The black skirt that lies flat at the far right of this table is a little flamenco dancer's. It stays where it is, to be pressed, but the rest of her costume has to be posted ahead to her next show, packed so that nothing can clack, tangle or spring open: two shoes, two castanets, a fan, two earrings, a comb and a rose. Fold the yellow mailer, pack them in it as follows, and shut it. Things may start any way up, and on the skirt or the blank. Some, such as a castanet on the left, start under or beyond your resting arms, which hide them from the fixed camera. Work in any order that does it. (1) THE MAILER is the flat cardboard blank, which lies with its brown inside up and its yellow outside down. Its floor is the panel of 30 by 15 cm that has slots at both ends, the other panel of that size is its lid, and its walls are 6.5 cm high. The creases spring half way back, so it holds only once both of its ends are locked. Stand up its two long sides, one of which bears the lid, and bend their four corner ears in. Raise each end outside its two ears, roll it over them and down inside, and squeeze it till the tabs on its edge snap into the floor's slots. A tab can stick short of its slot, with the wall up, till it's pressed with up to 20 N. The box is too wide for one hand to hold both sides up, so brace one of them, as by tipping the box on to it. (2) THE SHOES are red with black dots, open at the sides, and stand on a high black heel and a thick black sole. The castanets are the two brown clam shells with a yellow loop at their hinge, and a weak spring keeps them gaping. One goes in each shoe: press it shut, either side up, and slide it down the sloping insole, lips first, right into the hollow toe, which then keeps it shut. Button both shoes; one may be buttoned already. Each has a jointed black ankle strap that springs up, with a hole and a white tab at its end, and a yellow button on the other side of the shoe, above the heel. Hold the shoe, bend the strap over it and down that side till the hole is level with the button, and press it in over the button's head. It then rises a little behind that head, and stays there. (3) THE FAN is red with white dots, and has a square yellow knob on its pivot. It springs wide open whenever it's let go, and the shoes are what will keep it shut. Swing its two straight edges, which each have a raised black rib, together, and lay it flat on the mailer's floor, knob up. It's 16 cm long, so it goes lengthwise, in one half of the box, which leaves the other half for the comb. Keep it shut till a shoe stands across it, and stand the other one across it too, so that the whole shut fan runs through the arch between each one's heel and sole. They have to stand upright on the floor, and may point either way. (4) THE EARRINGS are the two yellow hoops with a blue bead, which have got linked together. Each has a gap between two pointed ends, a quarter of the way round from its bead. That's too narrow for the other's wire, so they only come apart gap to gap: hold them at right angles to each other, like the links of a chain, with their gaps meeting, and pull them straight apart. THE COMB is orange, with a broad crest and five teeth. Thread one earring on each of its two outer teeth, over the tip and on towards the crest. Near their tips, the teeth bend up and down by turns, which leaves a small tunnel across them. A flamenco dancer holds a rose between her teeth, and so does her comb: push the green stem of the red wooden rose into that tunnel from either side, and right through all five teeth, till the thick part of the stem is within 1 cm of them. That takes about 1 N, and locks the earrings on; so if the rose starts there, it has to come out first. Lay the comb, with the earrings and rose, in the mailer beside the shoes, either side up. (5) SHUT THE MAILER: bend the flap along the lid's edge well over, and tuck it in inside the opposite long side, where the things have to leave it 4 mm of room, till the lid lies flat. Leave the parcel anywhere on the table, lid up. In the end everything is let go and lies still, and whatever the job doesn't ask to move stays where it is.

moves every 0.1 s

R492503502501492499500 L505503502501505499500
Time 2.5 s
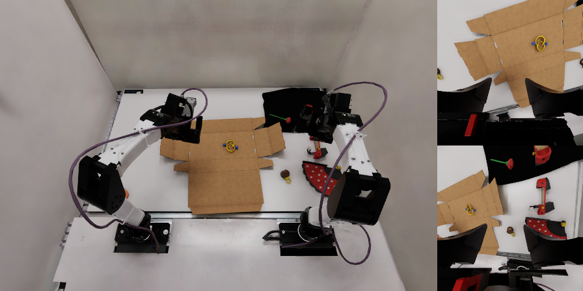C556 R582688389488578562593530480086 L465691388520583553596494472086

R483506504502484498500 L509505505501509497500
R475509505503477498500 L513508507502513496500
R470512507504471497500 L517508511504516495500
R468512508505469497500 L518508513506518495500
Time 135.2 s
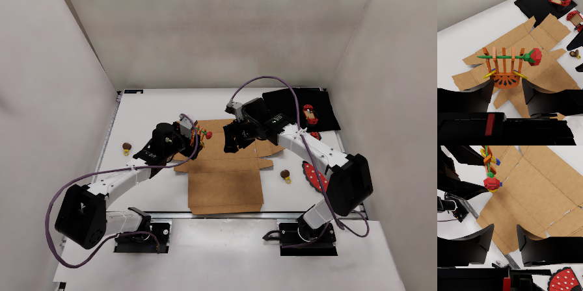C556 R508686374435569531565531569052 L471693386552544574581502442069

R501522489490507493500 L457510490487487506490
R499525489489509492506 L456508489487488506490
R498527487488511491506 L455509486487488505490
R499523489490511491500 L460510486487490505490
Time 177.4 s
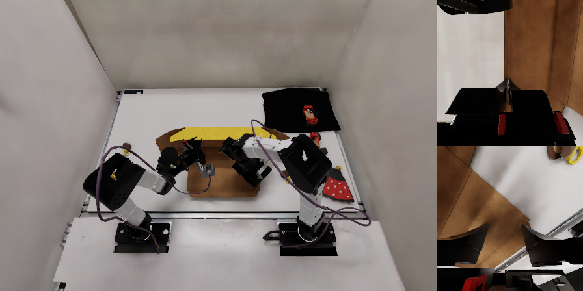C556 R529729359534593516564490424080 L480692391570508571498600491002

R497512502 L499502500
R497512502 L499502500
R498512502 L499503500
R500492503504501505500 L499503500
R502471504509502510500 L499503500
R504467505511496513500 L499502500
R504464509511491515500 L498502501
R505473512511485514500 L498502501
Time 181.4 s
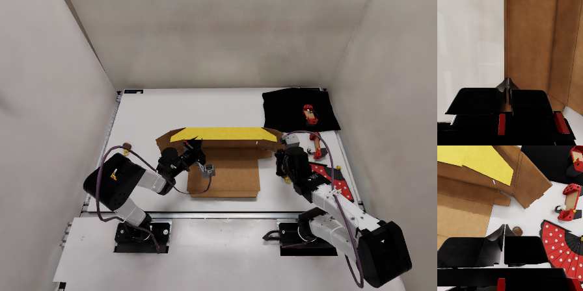C556 R558710370484555582598500519000 L481692390570507571498600491002

R495484510508497502500 L500502500
R495484510508497502500 L500502500
R495485509507497502500 L500502500
R494486508507497502500 L500502500
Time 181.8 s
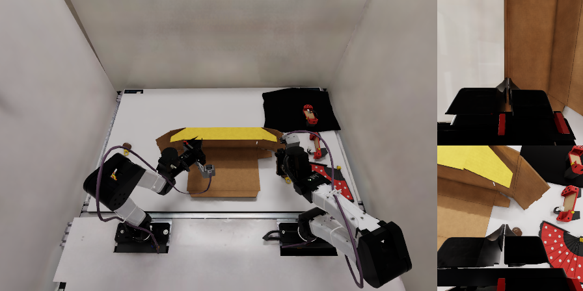C556 R558709371484554583598500519000 L481692390570507571498600491002

R494487508506497502500 L500502500
R494487508506498502500 L500502500
R494487508506498502500 L500502500
R494487508506498502500 L500502500
R495487508506498502500 L500502500
R495487508506498502500 L500502500
R495487508506498502500 L500502500
R494487508506498502500 L500502500
R494487508506498502500 L500502500
R495488507505498502500 L500502500
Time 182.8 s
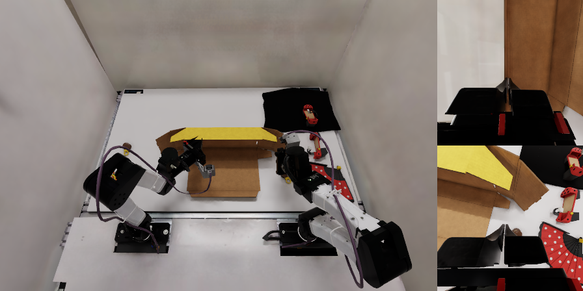C556 R558709371484553583598500519000 L481692390570507571498600491002

R496490506505498502500
R496490505504498502500
R495490505504498502500
R495491505504498502500
R495491505504498502500
R495491505504498502500
R496491505504498502500
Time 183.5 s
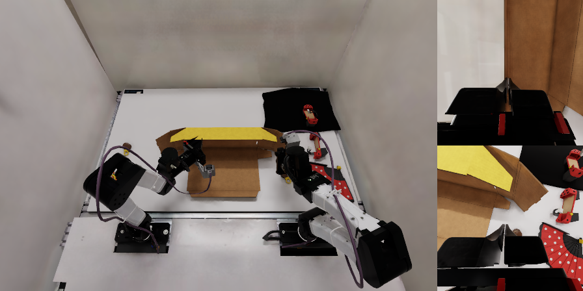C556 R557708371483552584598500519000 L481692390570507571498600491002

R496491504504498502500
R496492504503498501500
R496493503503498501500
R496494503503498501500
R496494503503498501500
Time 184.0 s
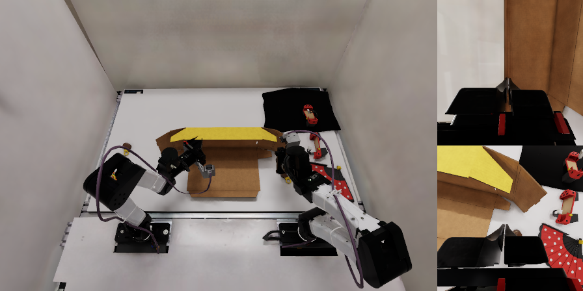C556 R557708372483551585598500519000 L481692390570507571498600491002

R497494503502498501500
R497495502502498501500
R497495502502498501500
R496495502502498501500
R496495502502498501500
R496495502502498501500
R497495502502498501500
R494483508
R492471513
R489459518
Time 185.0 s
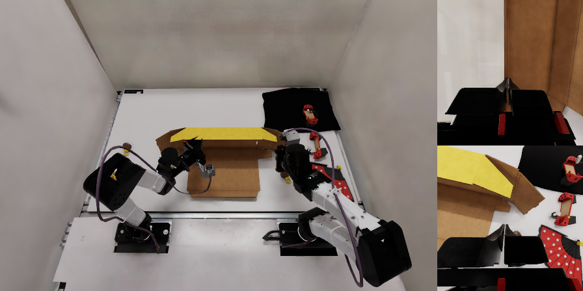C556 R556704374483549585598500520000 L481692390570507571498600491002

R488454519
R489459516
R490465513497499499500
R494480517496499499500
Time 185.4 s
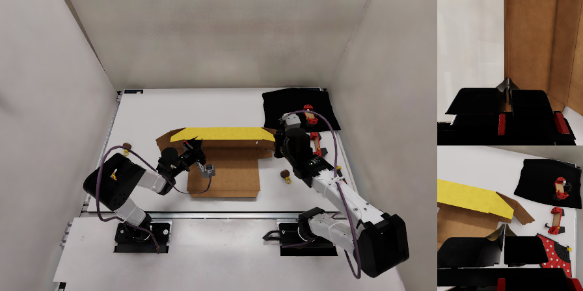C556 R554691381482546587598501520000 L481692390570507571498600491002

R497492522496500499500
R499502526497499499500
R500503529
R496504522
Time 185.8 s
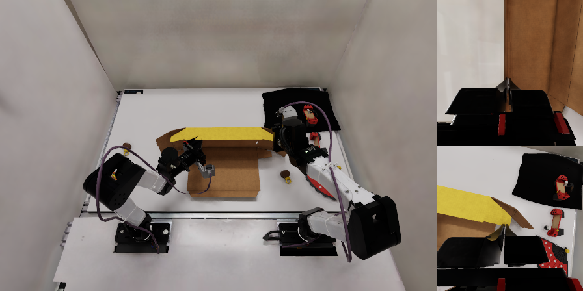C556 R554693388485553584598499518000 L481692390570507571498600491002

R492505516504497502500
R489511508505497502500
R490521503503498502500
R488522501
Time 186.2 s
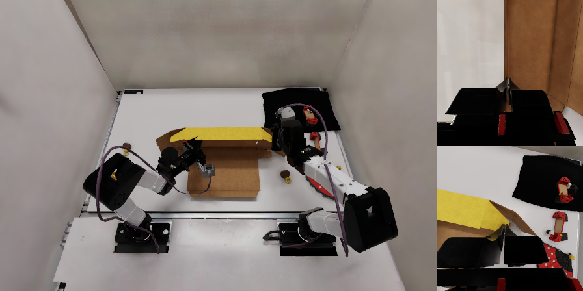C556 R553697390484551585598500519000 L481692390570507571498600491002

R484515502
R482508503502499502500
R482506503503500502500
R483508502502501502500
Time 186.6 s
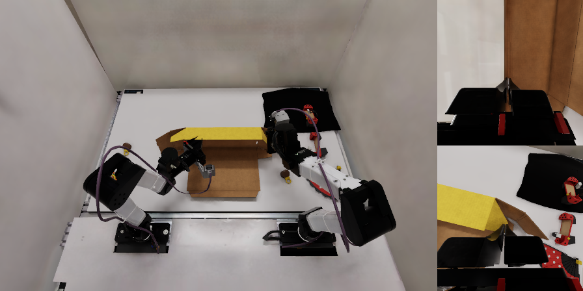C556 R549701390482550585598499521000 L481692390570507571498600491002

R483510501
R498516497
R514523492501501503500
R524526489
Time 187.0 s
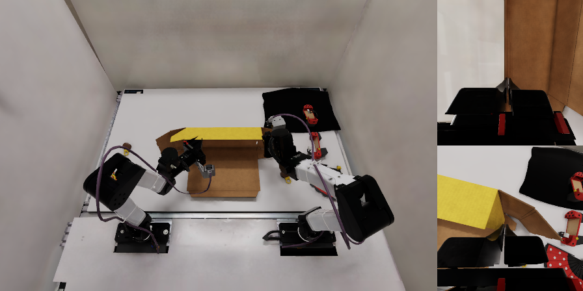C556 R549708388484552584598498520000 L481692390570507571498600491002

R528523490502500503500
R524515493505498503500
R520511494506496503500
R516517500504496502500
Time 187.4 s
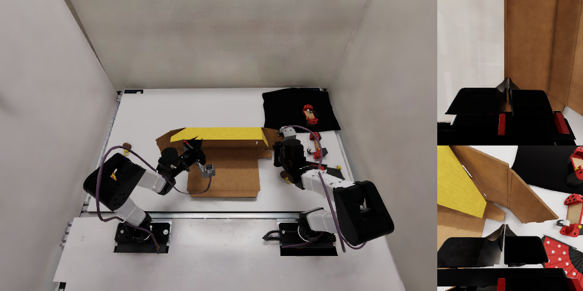C556 R560717383486553584599500517000 L481692390570507571498600491002

R512522507503495501500
R507527516502495501500
R505532519501495501500
R496518519503495501500
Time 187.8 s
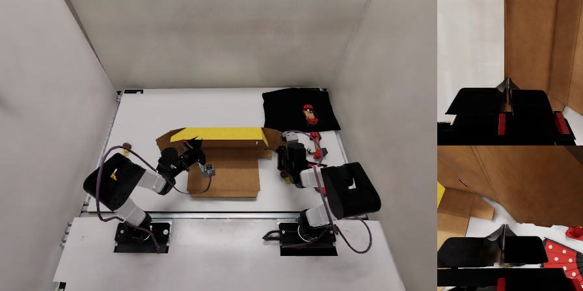C556 R565729385486556582599500517000 L481692390570507571498600491002

R489502519506496502500
R484495515505496502500
R483497514503497502500
R473494511502497502500
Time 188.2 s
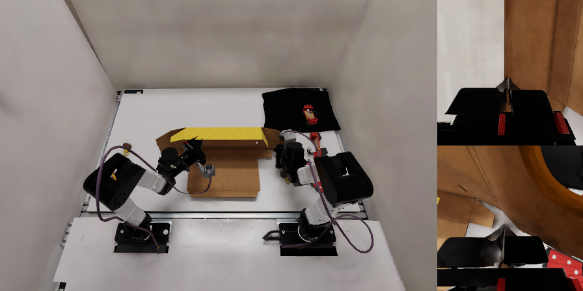C556 R562730389484553583598499519000 L481692390570507571498600491002

R467491508502498502500
R466487505
R471486504
R468486501499500504500
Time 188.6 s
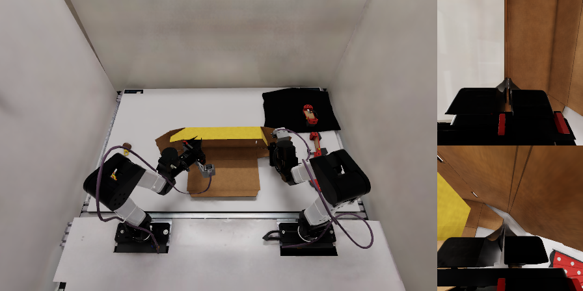C556 R557728391489552585598494516000 L480692391569507572499600491002

R461484499499498505500
R456484498499495507500 L502500498
R452486496497494508500 L503500498
R478485487499495507500 L503500498
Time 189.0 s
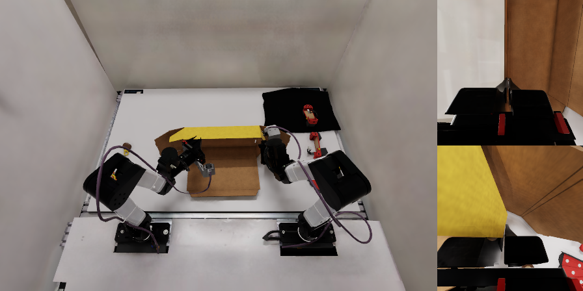C556 R548724391485551585598496520000 L479692391568507573499600491003

R506480483503499506500 L503500498
R521478481506500505500 L503500498
R529481479508499505500 L503500498
R532485481509498504500 L503500498
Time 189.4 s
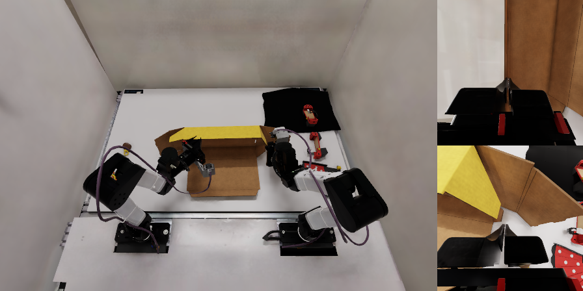C556 R553717385484544588598500518000 L479692391568507573499600491003

R526489483508497502500 L503500498
R526486493511495503500 L503500498
R527485502512493503500 L503500498
R524489504510493503500 L502500498
